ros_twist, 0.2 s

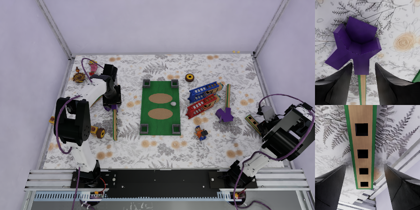R 196 -513 16, 22 14 -97, 52 -85 -1, 64. L 360 248 44, 28 3 -96, 11 -99 0, 38. Camera -169 11 944, 51 1 -86, 1 -100 -1

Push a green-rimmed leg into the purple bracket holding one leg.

right_twist: {linear: {x: -0.001, y: 0.002, z: 0.000}, angular: {x: 0.00, y: 0.00, z: -0.04}}
right_gripper: {position: 0.065}
left_twist: {linear: {x: -0.002, y: 0.001, z: 0.000}, angular: {x: 0.00, y: 0.00, z: 0.00}}
left_gripper: {position: 0.038}
